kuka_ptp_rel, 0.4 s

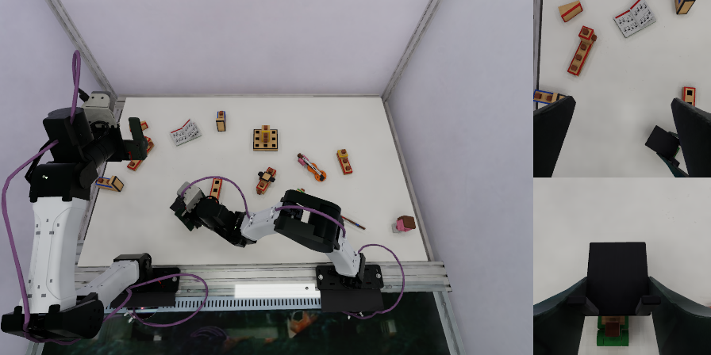R joints 72 119 60 42 14 5, 207 200 76, 52 81 -27, 84 -54 0, 51. L joints 1 58 74 -47 3 2, 289 299 322, 87 -4 -50, -4 -100 0, 87. Camera -154 -36 928, 48 -3 -88, -2 -100 2

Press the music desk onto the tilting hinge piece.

R: PTP_REL {A1 0.00, A2 -0.01, A3 0.07, A4 -0.19, A5 0.01, A6 0.01}
R: GRIP(10.3)
